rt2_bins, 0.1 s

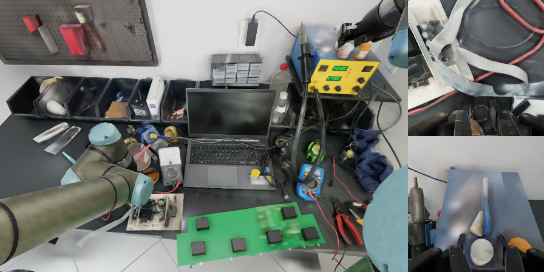R 746 -368 428, 65 0 -76, 0 -100 0, 44. L 417 336 18, 0 0 -100, 31 95 0, 29. Camera 80 11 760, 62 8 -78, 9 -100 -3

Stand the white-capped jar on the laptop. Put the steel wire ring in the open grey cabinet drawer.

0 128 128 128 128 128 128 128 128 128 128 128 128 128 170
